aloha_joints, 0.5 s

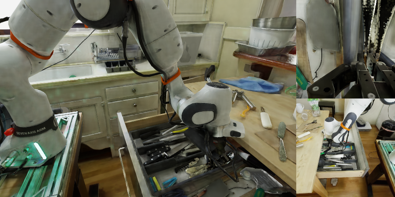R joints -15 49 -2 -103 -10 160 -13, 638 -193 -155, 10 -11 -99, -10 99 -12, 13. Camera 269 -535 371, 23 86 -46, 97 -26 -1
[-0.263, 0.859, -0.028, -1.796, -0.183, 2.785, -0.226, 0.15]

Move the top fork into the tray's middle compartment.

[-0.263, 0.861, -0.029, -1.795, -0.183, 2.786, -0.224, 0.00]
